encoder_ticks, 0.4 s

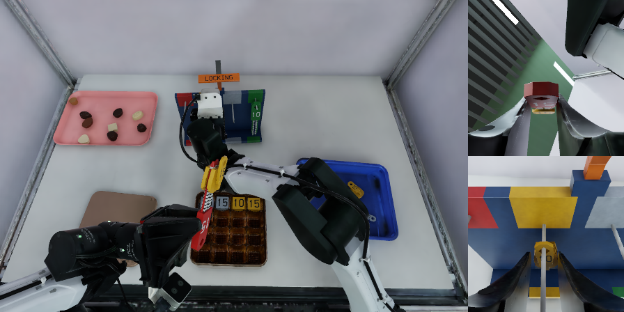R joints 45 132 86 34 41 7, 503 47 129, 99 6 -13, 6 -100 1, 23. L joints -45 67 18 81 50 107, 132 26 356, -15 -92 35, 63 -36 -69, 26. Camera 27 -23 737, 49 1 -87, 1 -100 0
2556,3546,3031,2438,2516,2127,23,1531,2808,2249,2966,2612,3265,26

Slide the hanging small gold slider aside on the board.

2568,3523,2995,2456,2529,2130,0,1531,2808,2249,2966,2612,3265,0
